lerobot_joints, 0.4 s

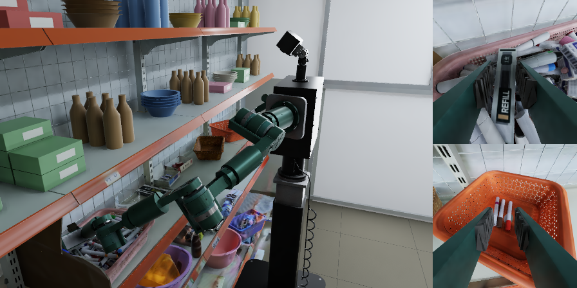R joints 104 -68 -27 -102 -147 -84 147, 459 -750 133, 81 -9 -58, -12 -99 -1, 28. L joints 70 15 -38 -52 14 -28 -92, 558 746 93, 73 -23 -64, -31 -95 -1, 27. Camera -225 1396 779, 35 -87 -34, -93 -37 0
{"right_j1.pos": 104.0, "right_j2.pos": -67.8, "right_j3.pos": -27.3, "right_j4.pos": -101.9, "right_j5.pos": -147.4, "right_j6.pos": -84.4, "right_j7.pos": 146.9, "right_grip.pos": 35, "left_j1.pos": 70.1, "left_j2.pos": 15.2, "left_j3.pos": -37.8, "left_j4.pos": -52.0, "left_j5.pos": 14.2, "left_j6.pos": -27.9, "left_j7.pos": -92.0, "left_grip.pos": 34}

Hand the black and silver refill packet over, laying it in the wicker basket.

{"right_j1.pos": 104.0, "right_j2.pos": -67.8, "right_j3.pos": -27.3, "right_j4.pos": -101.9, "right_j5.pos": -147.4, "right_j6.pos": -84.4, "right_j7.pos": 146.9, "right_grip.pos": 35, "left_j1.pos": 77.4, "left_j2.pos": 18.7, "left_j3.pos": -48.8, "left_j4.pos": -52.5, "left_j5.pos": 7.3, "left_j6.pos": -26.8, "left_j7.pos": -81.6, "left_grip.pos": 0}
